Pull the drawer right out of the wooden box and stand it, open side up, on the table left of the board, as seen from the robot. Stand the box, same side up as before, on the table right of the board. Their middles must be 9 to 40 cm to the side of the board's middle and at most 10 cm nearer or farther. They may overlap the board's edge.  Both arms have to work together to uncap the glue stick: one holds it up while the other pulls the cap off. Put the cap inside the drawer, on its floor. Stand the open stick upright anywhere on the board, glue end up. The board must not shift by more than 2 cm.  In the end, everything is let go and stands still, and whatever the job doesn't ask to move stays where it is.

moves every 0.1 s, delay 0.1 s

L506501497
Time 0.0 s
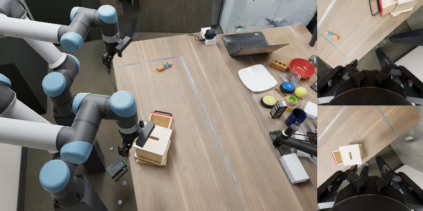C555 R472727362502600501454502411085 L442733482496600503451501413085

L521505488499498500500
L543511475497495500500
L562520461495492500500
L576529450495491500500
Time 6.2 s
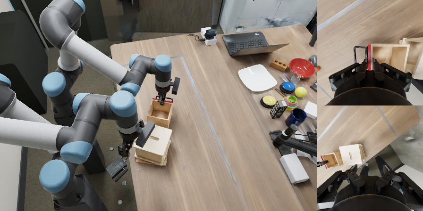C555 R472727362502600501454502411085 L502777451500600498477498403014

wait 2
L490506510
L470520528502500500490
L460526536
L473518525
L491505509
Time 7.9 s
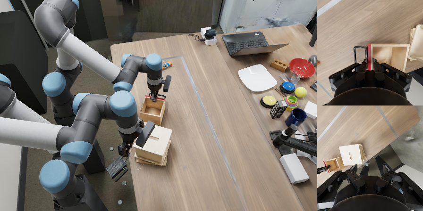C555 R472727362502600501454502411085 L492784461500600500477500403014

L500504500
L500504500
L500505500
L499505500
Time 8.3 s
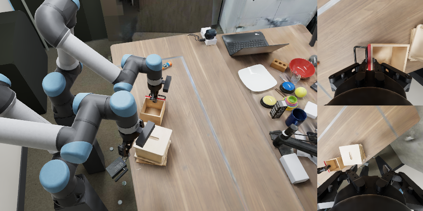C555 R472727362502600501454502411085 L492785461500600500477500403014

L499505500
L500504500
L500503500
L500502500
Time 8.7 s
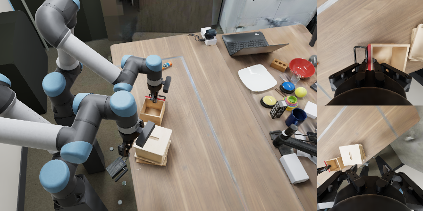C555 R472727362502600501454502411085 L492785461500600500477500403014

hold
L500500500
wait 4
L500500500500500500525
L500500500500500500525
L500500500500500500525
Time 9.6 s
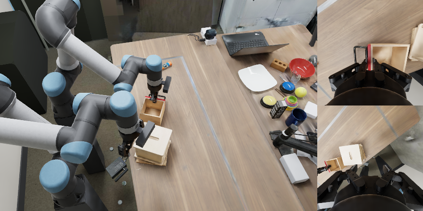C555 R472727362502600501454502411085 L492786461500600500477500403019

L500500500500500500516
L500490500500500500540
L500479500500500500540
L501460500501494494540
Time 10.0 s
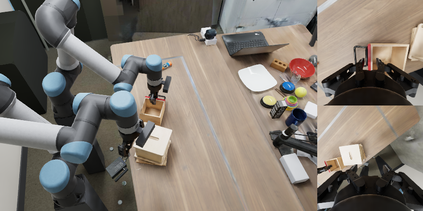C555 R472727362502600501454502411085 L492784461499600500477500403046

L502449500502488488532
L502462500502490489520
L501483500501496495508
L500500499
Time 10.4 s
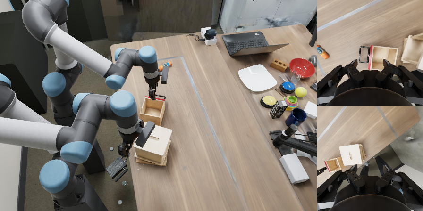C555 R472727362502600501454502411085 L493770461510599502487504401084

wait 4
L501501501
L504504506500498498500
L510509513500496496500
L515514522501493493500
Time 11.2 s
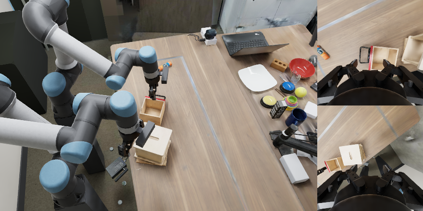C555 R472727362502600501454502411085 L494771462511599503488504401084

L519518529501492491500
L521521537501490489500
L521523543501488488500
L519524549502486488500
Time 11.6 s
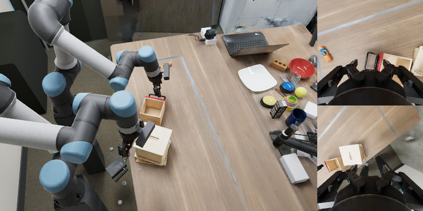C555 R472727362502600501454502411085 L501777472523597505499505400084

L516524554502485487500
L512523558503485486500
L507522561503485485500
L501519562503484485500
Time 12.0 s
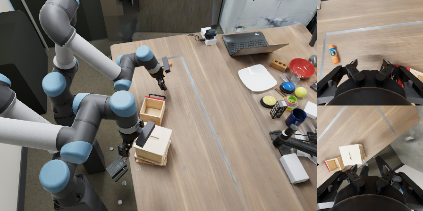C555 R472727362502600501454502411085 L507784492538592513518507402084

L496517562503484485500
L491514560503484486500
L486512557503485487500
L483509553503486488500
